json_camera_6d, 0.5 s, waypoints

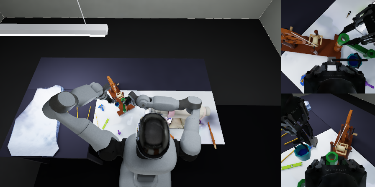R -152 55 1353, -57 -1 82, 60 -69 41, 33. L -233 67 1331, 25 30 92, 64 66 -38, 24. Camera 1427, 0 -50 -87
{"right": {"position": [-0.152, 0.055, 1.353], "rotation": [-0.560, -0.723, -0.405, 0.598, -0.691, 0.407], "gripper": 0.033}, "left": {"position": [-0.233, 0.067, 1.331], "rotation": [0.726, -0.687, 0.028, 0.642, 0.663, -0.385], "gripper": 0.024}}

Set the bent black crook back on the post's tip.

{"right": {"position": [-0.149, 0.054, 1.356], "rotation": [-0.560, -0.726, -0.400, 0.605, -0.688, 0.401], "gripper": 0.000}, "left": {"position": [-0.233, 0.067, 1.331], "rotation": [0.726, -0.687, 0.028, 0.642, 0.663, -0.385], "gripper": 0.000}}
